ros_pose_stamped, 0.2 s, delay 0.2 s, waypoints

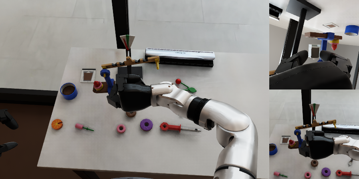R 358 44 137, 83 43 -35, -52 83 -22, 25, tips -13 62 125, -14 96 123, -48 37 56. L 203 320 125, 15 -56 -82, 99 14 8, 34, tips 24 64 122, 26 106 128, 51 42 48. Camera 0 -6 709, 50 1 -86, 1 -100 -1
right_pose: {position: {x: 0.3581, y: 0.0443, z: 0.1371}, orientation: {x: -0.285, y: 0.772, z: 0.069, w: 0.564}}
right_gripper: {position: 0.0255}
right_thumb: {thumb_x: -0.0130, thumb_y: 0.0618, thumb_z: 0.1251}
right_index: {index_x: -0.0136, index_y: 0.0957, index_z: 0.1229}
right_middle: {middle_x: -0.0480, middle_y: 0.0366, middle_z: 0.0561}
left_pose: {position: {x: 0.2029, y: 0.3203, z: 0.1246}, orientation: {x: 0.634, y: 0.712, z: -0.167, w: 0.251}}
left_gripper: {position: 0.0342}
left_thumb: {thumb_x: 0.0237, thumb_y: 0.0637, thumb_z: 0.1223}
left_index: {index_x: 0.0264, index_y: 0.1058, index_z: 0.1277}
left_middle: {middle_x: 0.0509, middle_y: 0.0424, middle_z: 0.0476}

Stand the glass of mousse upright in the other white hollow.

right_pose: {position: {x: 0.3689, y: 0.0477, z: 0.1416}, orientation: {x: -0.281, y: 0.768, z: 0.066, w: 0.572}}
right_gripper: {position: 0.0000}
right_thumb: {thumb_x: -0.0130, thumb_y: 0.0617, thumb_z: 0.1251}
left_pose: {position: {x: 0.2034, y: 0.3211, z: 0.1242}, orientation: {x: 0.635, y: 0.712, z: -0.166, w: 0.249}}
left_gripper: {position: 0.0325}
left_thumb: {thumb_x: 0.0234, thumb_y: 0.0645, thumb_z: 0.1222}
left_index: {index_x: 0.0262, index_y: 0.1050, index_z: 0.1275}
left_middle: {middle_x: 0.0508, middle_y: 0.0424, middle_z: 0.0475}
